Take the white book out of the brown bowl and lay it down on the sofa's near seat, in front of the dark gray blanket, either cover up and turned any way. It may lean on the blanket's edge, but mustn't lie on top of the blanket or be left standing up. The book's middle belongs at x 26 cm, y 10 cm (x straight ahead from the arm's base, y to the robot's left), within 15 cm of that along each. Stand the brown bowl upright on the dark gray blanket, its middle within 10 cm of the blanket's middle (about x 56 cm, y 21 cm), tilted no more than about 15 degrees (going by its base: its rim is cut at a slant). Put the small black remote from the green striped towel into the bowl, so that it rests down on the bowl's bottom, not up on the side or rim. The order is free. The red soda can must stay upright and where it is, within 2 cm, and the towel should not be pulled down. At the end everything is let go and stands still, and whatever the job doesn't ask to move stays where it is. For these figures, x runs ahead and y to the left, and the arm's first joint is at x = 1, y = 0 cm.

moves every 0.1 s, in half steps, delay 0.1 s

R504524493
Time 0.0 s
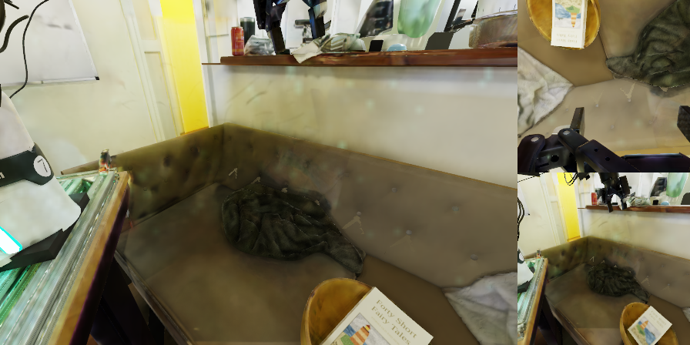C528 R518494349529596499446517582088e392395316

R507548488500500504500
R515588476500498507495
R525618468499498509495
R532644461499496509493
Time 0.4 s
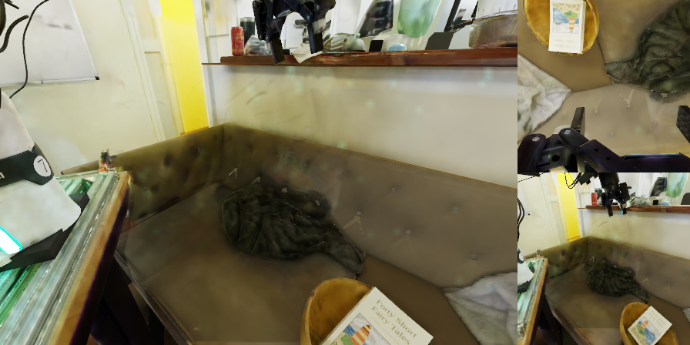C528 R518500348526596498446516582085e396395317

R536656457498496511500
R539662456500496512494
R539662456500496512500
R543660458500496512493
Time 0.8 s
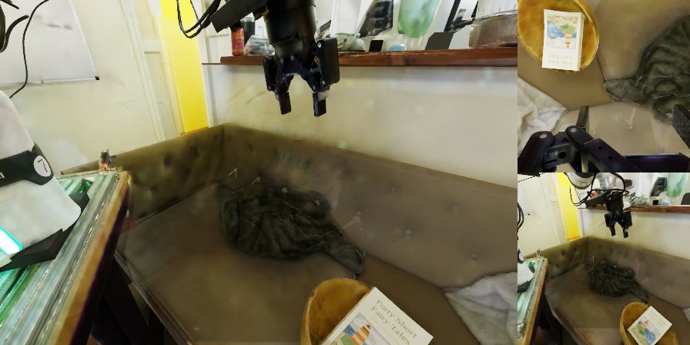C528 R520523342520598498444513582078e412396321

R547658459500496512500
R551656459499496509494
R554658458499496509500
R554660458499496509494
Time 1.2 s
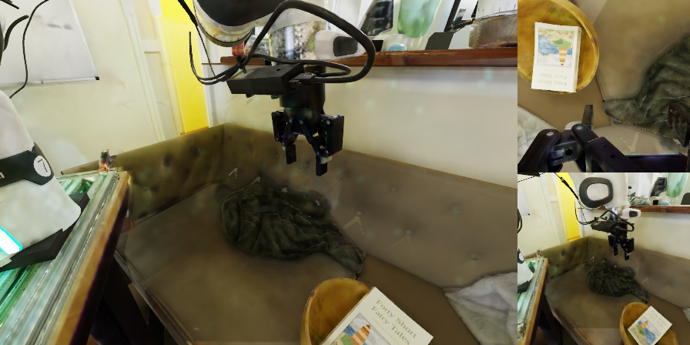C528 R523546335513599498443510581071e432402326

R555662461501496510500
R554664466501496510491
R554666466501496510495
R551664471500496507500
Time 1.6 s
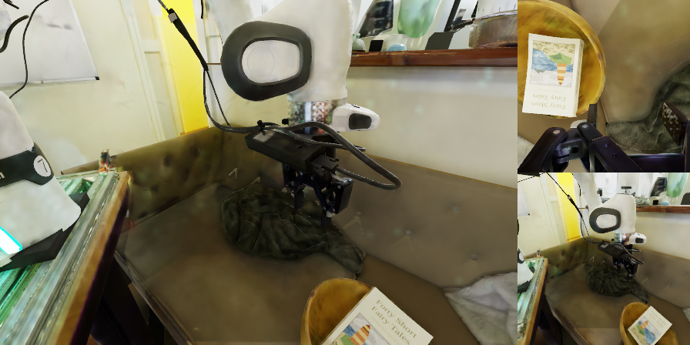C528 R527569329506600496441507580062e452415328

R550662477501496506500
R543646487
R539632494
R534608498
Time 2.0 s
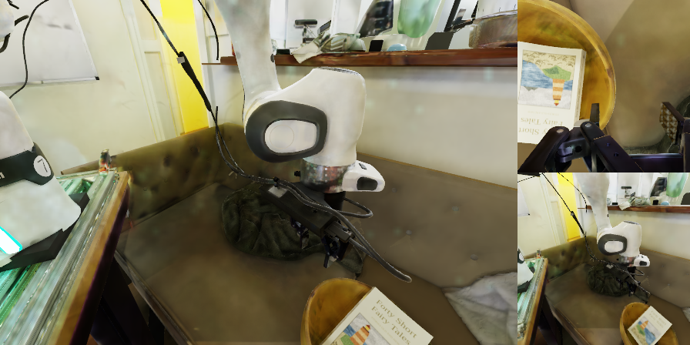C528 R529591324502600495440505580060e467431328

R531586500
R527554502
R527526502505498496500
R524508503505500496500
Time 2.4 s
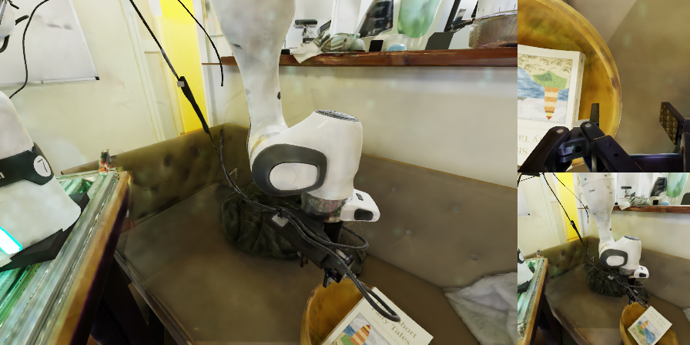C528 R531604324501600495439504579060e473442328

R522498502
R518496502
R513496501
R511498502
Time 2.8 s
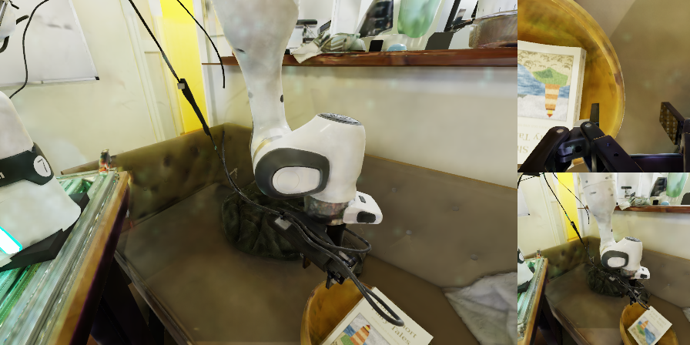C528 R532604324502600496440504580060e474443327

R506500501
hold
hold
hold
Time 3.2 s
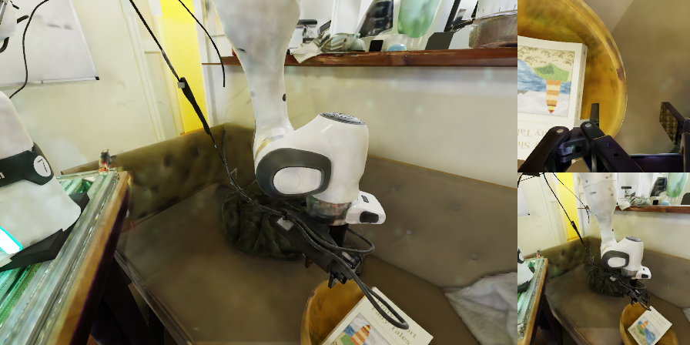C528 R534604324503600497440504580060e474443326

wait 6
R503520499
R504540500
R506564499
R507580500
R507580500
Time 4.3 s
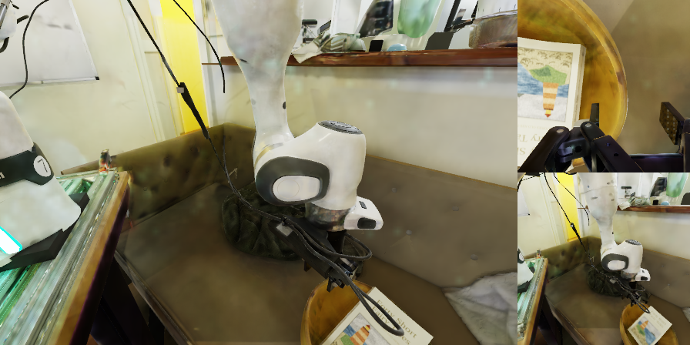C528 R533609324503600497439504579061e475447326

R510574499
R512558500
R512544500
R512526500
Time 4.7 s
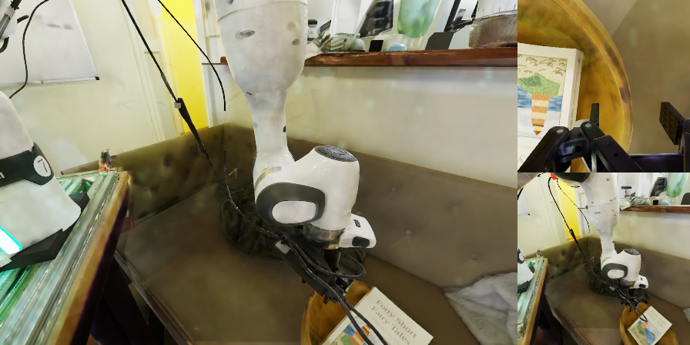C528 R533619324502600497439504579061e478456326

R509514501
R509504501500500500460
R507500500500500500460
R504500500500500500460
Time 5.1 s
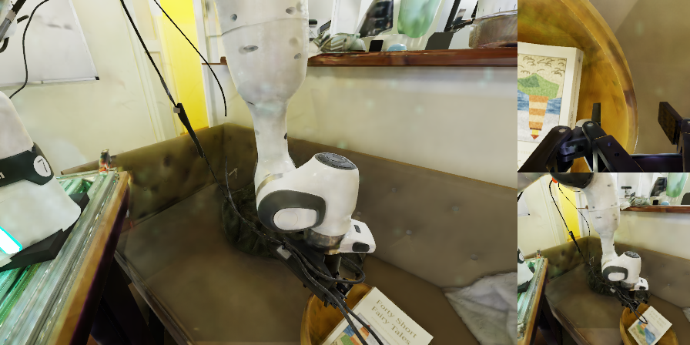C528 R534622324503600497439504579053e479459327

R502500501500500500460
R500500500500500500462
R500500500500500500472
R500500500500500500482
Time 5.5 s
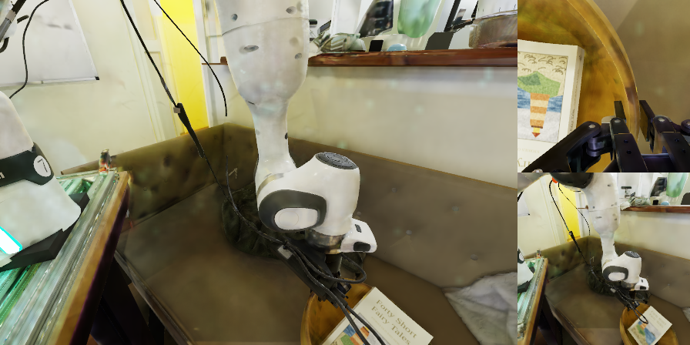C528 R534622324503600497439504579015e479459326

R500500500500500500488
R500500500500500500489
R500500500500500500489
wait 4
R500472500
R500442500
R497394505
R495348508
R493354507
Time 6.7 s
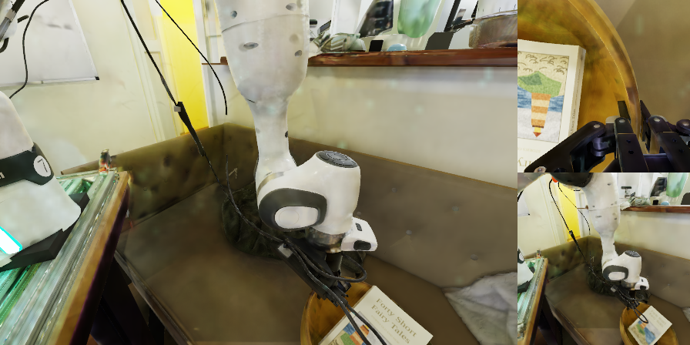C528 R535619325503600498439504579012e478457326

R488328509
R481314507
R476348504
R476384501
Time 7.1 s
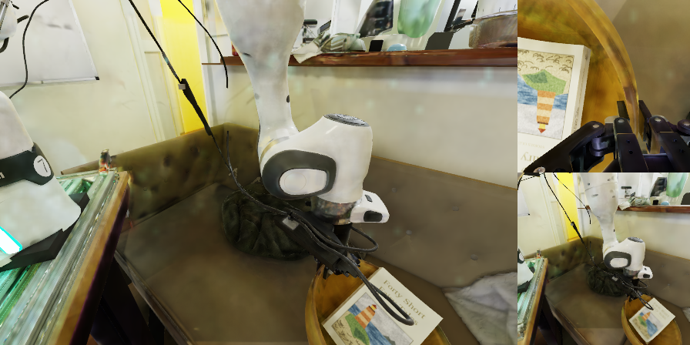C528 R536603326504600499439503579013e474444326

R477422500
R478450498
R483462497
R488462497
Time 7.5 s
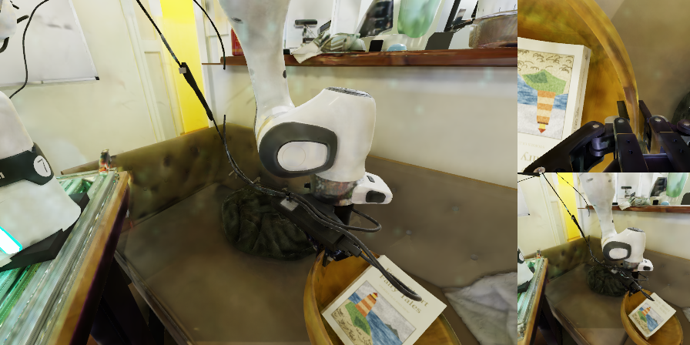C528 R534595327503600499439503579013e470436326

R497460498
R504462498
R507470497
R504482498
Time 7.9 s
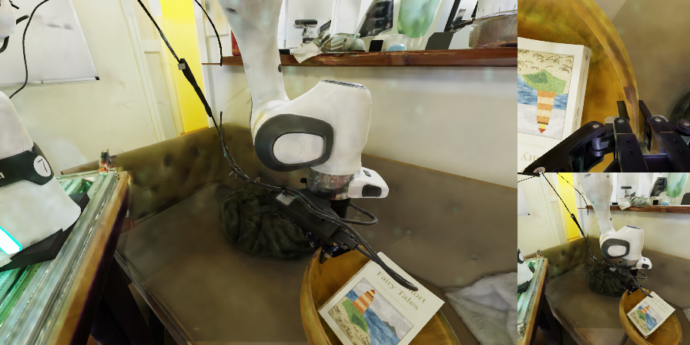C528 R533592327503600497439504579013e468433327

R502496497
R499506497
R501512498
R503512499
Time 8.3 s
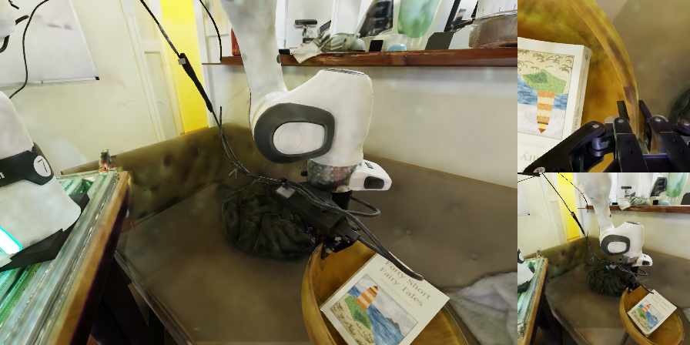C528 R533589326503600497439504579013e467431327

R504510500
R506510501
R506508501
R509508501
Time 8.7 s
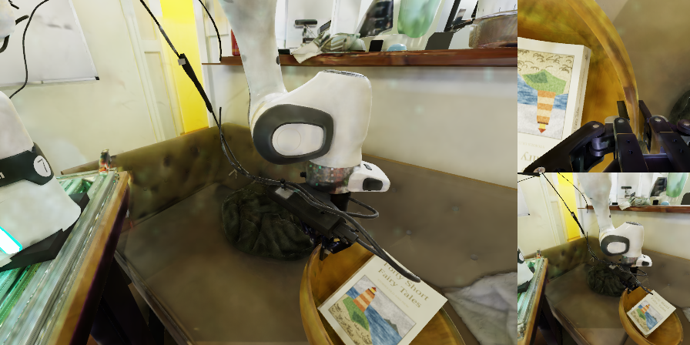C528 R532590326503600497439504579013e467431327

R511506502
R511504502
R511502502
R506500501
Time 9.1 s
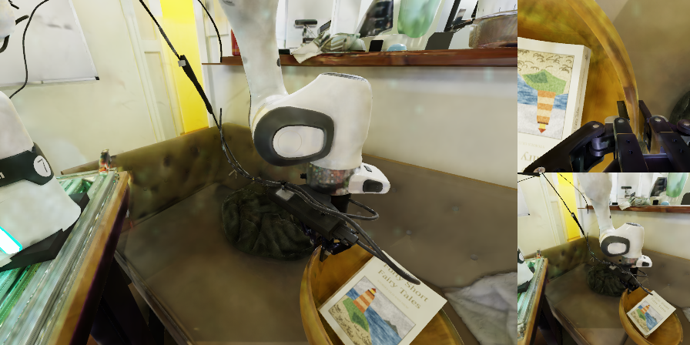C528 R533590326503600497439504579013e467432327

hold
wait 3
R491500522
R481500545498498499490
R465498582
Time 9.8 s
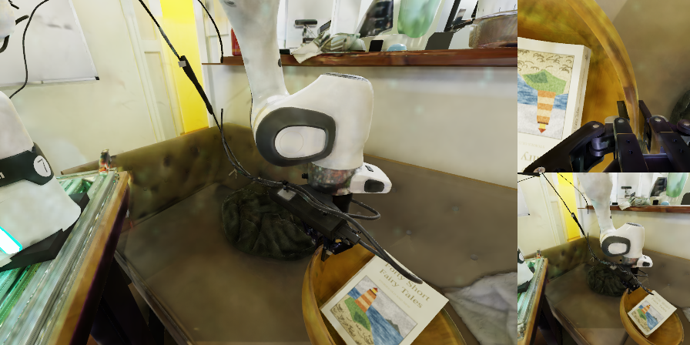C528 R533590327503600497439504579013e468432328

R452498611498494499490
R439496632497492498490
R430492638497492498490
R427488636496492495490
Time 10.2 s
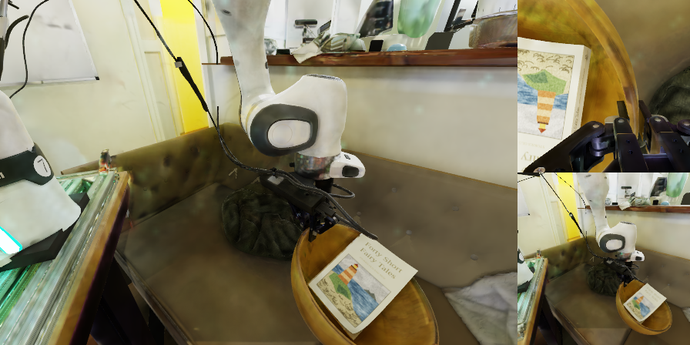C528 R529592344503600497437504577013e466432336

R427482629496494495490
R428480623495494497490
R429476618495494497490
R432476618495494497490
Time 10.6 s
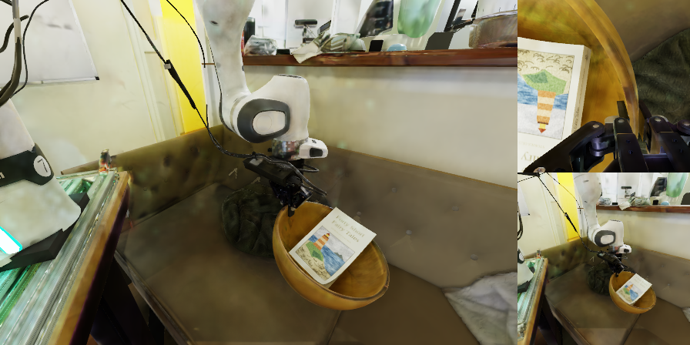C528 R520593368505600497434506574013e461432350

R432476618495494497490
R432476618495494497490
R433478619494494499490
R438480619494494499490
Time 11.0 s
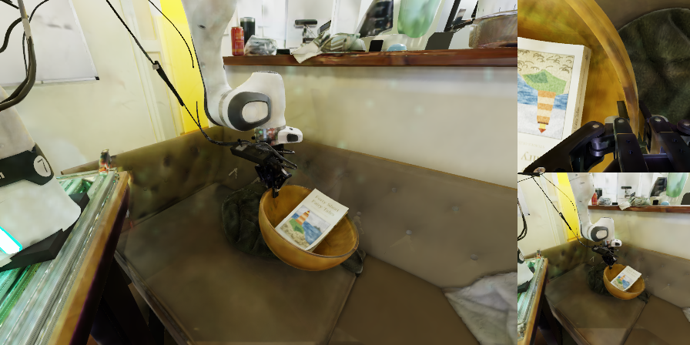C528 R510592389507600496431508572013e453432362

R442482619493494500490
R444484621491494499490
R447488620491494499490
R449496619491494499490
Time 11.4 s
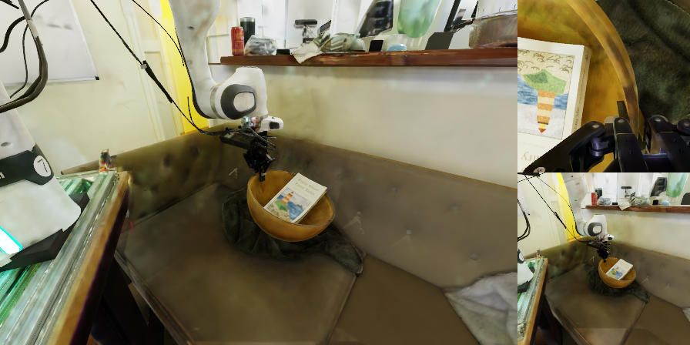C528 R500589410509600497428509569013e444432371

R451502620489494498490
R459516604489496498490
R468526589489496498490
R480552563491498499490
